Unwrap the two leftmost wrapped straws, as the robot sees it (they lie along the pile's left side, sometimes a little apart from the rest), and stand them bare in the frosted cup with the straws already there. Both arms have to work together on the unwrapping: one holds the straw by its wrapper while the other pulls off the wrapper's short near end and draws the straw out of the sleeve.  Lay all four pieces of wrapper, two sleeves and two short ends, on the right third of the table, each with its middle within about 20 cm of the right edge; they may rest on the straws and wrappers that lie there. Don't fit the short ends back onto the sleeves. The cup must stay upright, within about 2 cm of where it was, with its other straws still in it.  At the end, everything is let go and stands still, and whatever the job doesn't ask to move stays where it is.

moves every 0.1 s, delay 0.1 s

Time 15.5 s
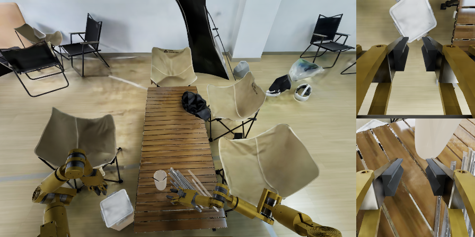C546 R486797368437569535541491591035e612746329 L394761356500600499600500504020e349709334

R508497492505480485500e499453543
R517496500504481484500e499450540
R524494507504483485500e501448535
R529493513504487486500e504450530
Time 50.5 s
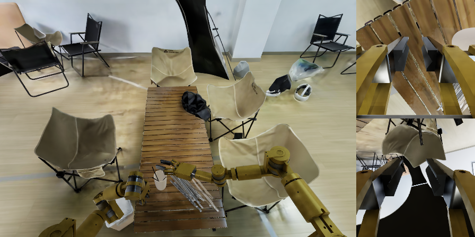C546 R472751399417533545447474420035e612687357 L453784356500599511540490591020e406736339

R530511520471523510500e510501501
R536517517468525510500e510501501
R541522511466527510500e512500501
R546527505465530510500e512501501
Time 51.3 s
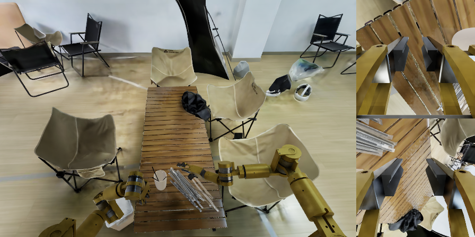C546 R509772400450569553441428537035e621687358 L453784356500599511540490591020e406736339

R552529458467531503500e513501500
R550524451469530502500e513501500
R549519447472528500500e513500500
R547513445474526497500e512500499
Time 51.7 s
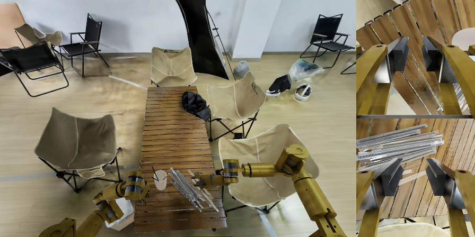C546 R531783379469589534472457586035e626687358 L453784356500599511540490591020e406736339

R545507445476524496500e511500499
R540502448480521495500e511500499
R536499454483517495500e509500499
R530496459486514495500e508500499
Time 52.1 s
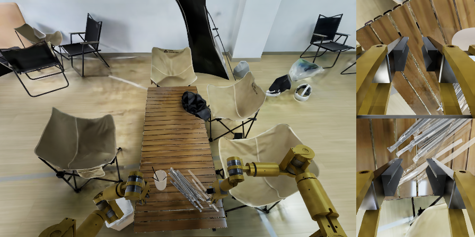C546 R549785357483598512501488599035e630687358 L453784356500599511540490591020e406736339

R526495468489512495500e506500499
R518495477492508496500e504500500
R510497488496504498500e503500500
R503499496e502500500
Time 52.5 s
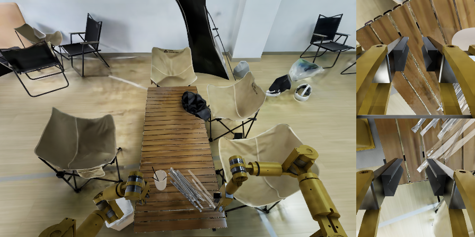C546 R557783347490599502513500599035e632687358 L453784356500599511540490591020e406736339

hold
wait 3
L506500500500501500500e505498501
L522501499500505502500e519492504
L540501498500510505500e536483506
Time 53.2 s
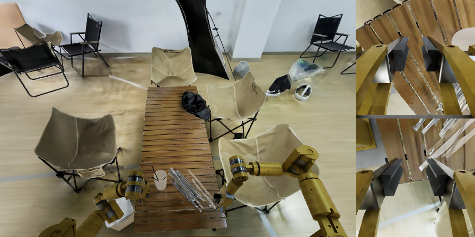C546 R557783347490600502513500599035e633687358 L456784356499599510542491590020e411734339

L553500498501513508500e550474506
L557498500503514509500e557468504
L554496503505513510500e557466499
L547494505507510509500e552467495
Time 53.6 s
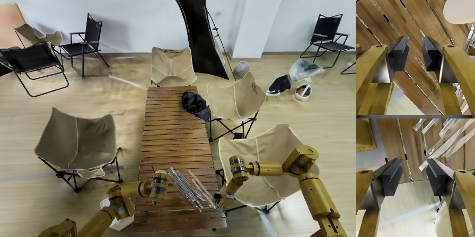C546 R557783347490600502513500599035e633687358 L478785357489598514559495581020e428724341

L536492506507508507500e541472493
L522494505505505504500e525482494
L509497503502502502500e510493497
L502499501
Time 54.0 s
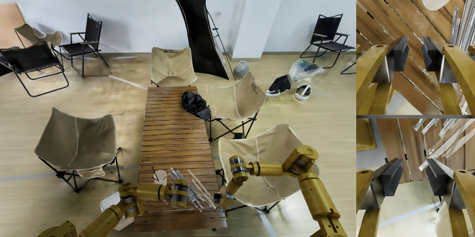C546 R557783347490600502513500599035e633687358 L487783359483596522565494576020e441716339

hold
hold
hold
L501503500e500500500
L504511502499502501500e501498500
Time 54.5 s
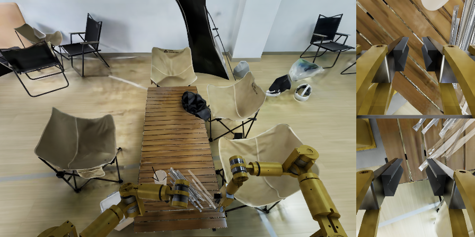C546 R557783347490600502513500599035e633687358 L488783359483596522565494575020e442715339

L506522506497504503500e504494500
L506530512496505504500e506491500
L505535521497504504500e507489500
L503536532499503503500e508488499
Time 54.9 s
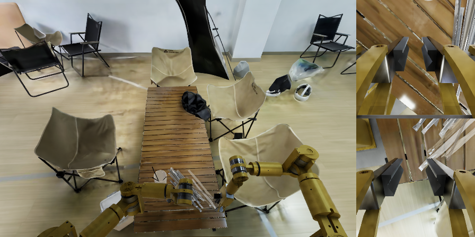C546 R557783347490600502513500599035e633687358 L491796363481597517571501570020e444712339

L501532543501502501500e508488499
L500525553503501500500e508489499
L498516559505501499500e509490498
L498507558507500498500e506492499
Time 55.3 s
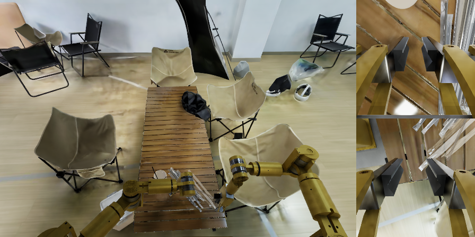C546 R557783347490600502513500599035e633687358 L492807383482596521574499567020e447708339

L497501548507500498500e503494500
L498498531505500499500e501496501
L498499513e500499501
L499499503
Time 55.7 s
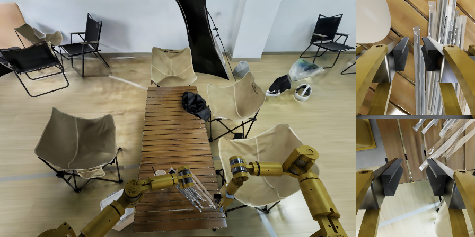C546 R557783347490600502513500599035e633687358 L491807397484595527574493567020e449706338

hold
hold
hold
L499504502
L499507503
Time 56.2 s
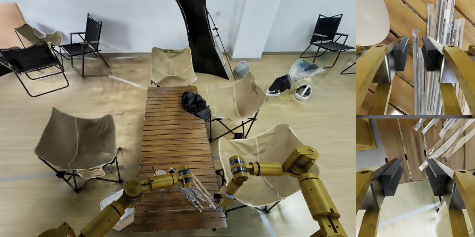C546 R557783347490600502513500599035e633687358 L491807398484595528574493567020e449706338

L499508503
L498509502e500503499
L498509502e499502500
L498507503
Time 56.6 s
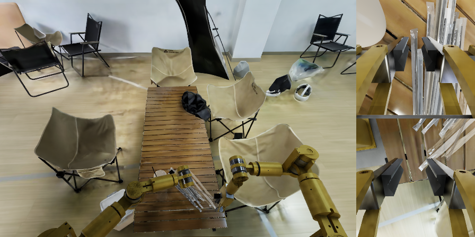C546 R557783347490600502513500599035e633687358 L491811399484595527574493567020e451707336

L499505502e499502500
L499504500e497502502
L499502502500500500494e496501502
L500502501500500499494
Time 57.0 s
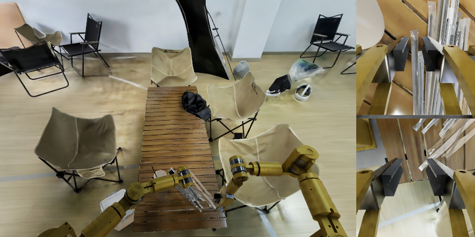C546 R557783347490600502513500599035e633687358 L490813399484595527574493567019e451708335

L499501501500500500492e496501503
L498502501
L500501500500500500493
L501500499500500500494
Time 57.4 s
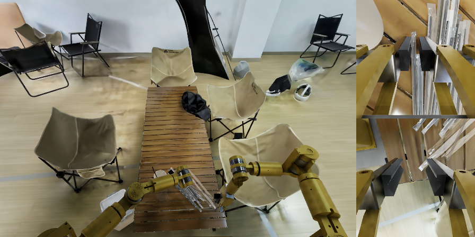C546 R557783347490600502513500599035e633687358 L491813399485595527574493566009e452708335

L500500500500500500495
L500500500500500500495
L500500500500500500495
L500501500500500500495
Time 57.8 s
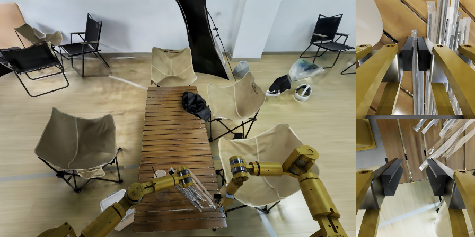C546 R557783347490600502513500599035e633687358 L490813399484595527574493567006e451707336

L500498500500500500504
L500495500
L500491499
L500488499
L500486499
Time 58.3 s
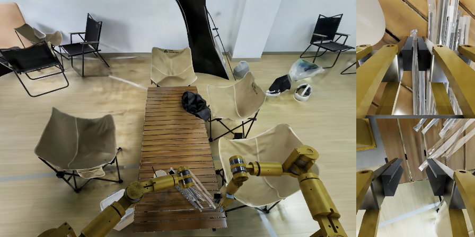C546 R557783347490600502513500599035e633687358 L491811398484595527575494566006e450706337

L501486499
L501492500
L500497501
hold
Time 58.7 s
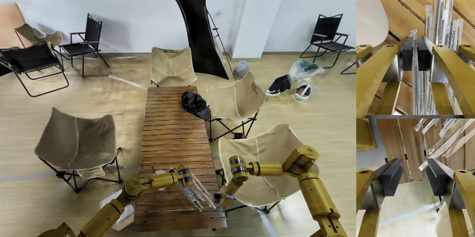C546 R557783347490600502513500599035e633687358 L491807398484595527575493566006e449703339

hold
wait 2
L501500498500498499500e499501500
L504499493500494498500e499504499
L506498486499489496500e500507498
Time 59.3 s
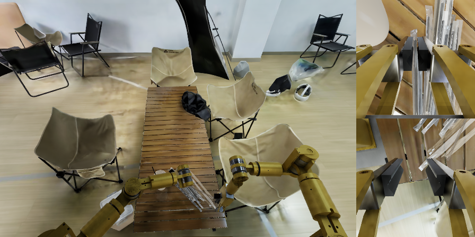C546 R557783347490600502513500599035e633687358 L491806398484595528572492569006e448704339

L508498479498484495500e499511497
L508498475498480494500e500513495
L507498473498477493500e499516495
L504498473498476493500e498518495
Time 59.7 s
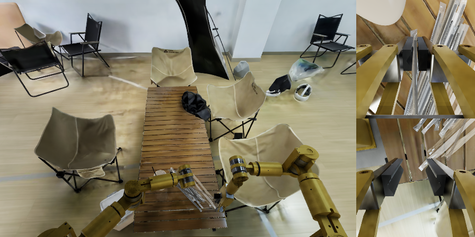C546 R557783347490600502513500599035e633687358 L493804390485596522546487588006e448709337

L500499474497475494500e500517493
L497501477496475495500e502515492
L496502480497478497500e502513492
L496503484498483498500e501511494
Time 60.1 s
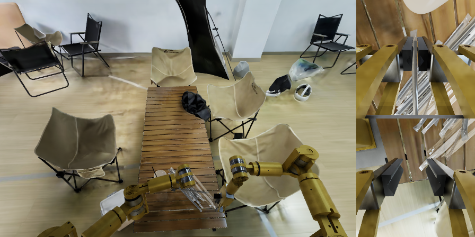C546 R557783347490600502513500599035e633687358 L491803381484598514511487599006e447715335

L498502489498490499500e500507496
L499502495499497499500e500503498
hold
hold
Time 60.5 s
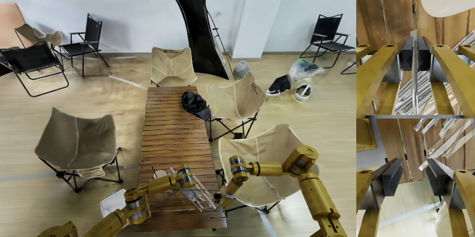C546 R557783347490600502513500599035e633687358 L492804378485598512503488599006e448717334

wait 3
R500500502e500499500
R502502511499498499500e501495500
R503502522498496498500e501490500
R504501534498497499500e502486500
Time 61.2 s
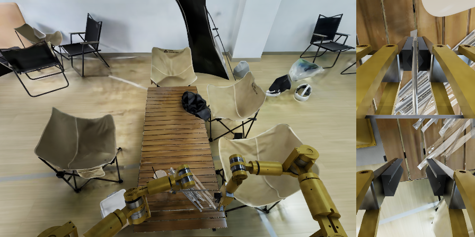C546 R559784350492600499510502599035e633686358 L491804378485598512503488599006e448717334

R505500543499497500500e503484499
R507498549501498500500e502483499
R507496549502498501500e501485499
R506495543e501488499
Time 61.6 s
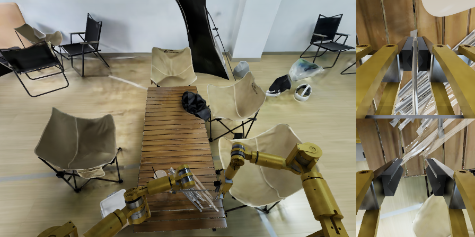C546 R561784369491600498504502600035e634680357 L491804378485598512503488599006e448717334

R505496528502500500500e500492499
R502498512e500496500
R500500502
hold
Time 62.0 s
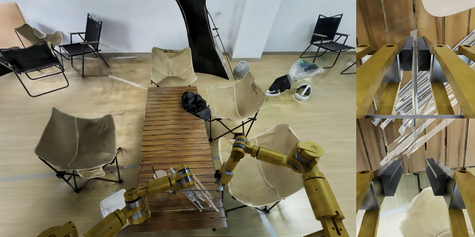C546 R562783376491600500504501600035e633679357 L491804378485598512503488599006e448717334

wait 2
R487516502e488511502
R464547503e463531504
R458556496e456537502
R477533490e475521500
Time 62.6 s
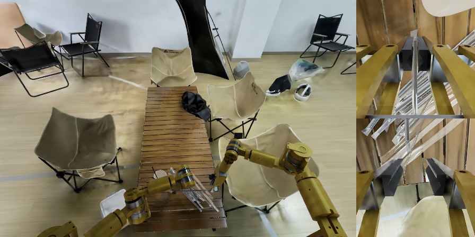C546 R550797377490600501505500600035e626684358 L491804378485598512503488599006e448717334

R494509494
hold
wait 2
R500500500500499501495
R500500500500499501495
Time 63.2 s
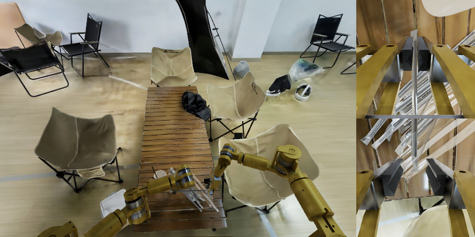C546 R549799376491600500503500600035e621688358 L491804378485598512503488599006e448717334

R501501500500500500492
R500500500500500500492
R500500500500500500492
R500500500500500500492
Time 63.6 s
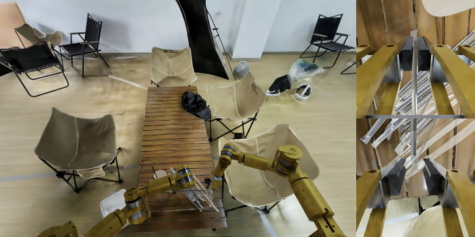C546 R549799376490600500503500600023e621688358 L491804378485598512503488599006e448717334

R500500500500500500492
R500500500500500500492
R500500500500500500492
R500500500500500500494
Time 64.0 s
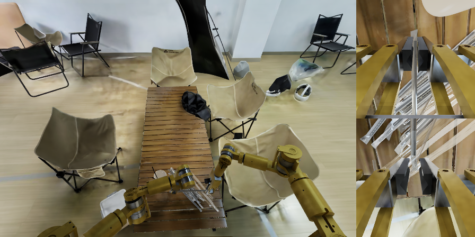C546 R549799376490600500503500600012e621688358 L491804378485598512503488599006e448717334

R500500500500500500495
R500500500500500500495
R500500500500500500495
R500500500500500500495
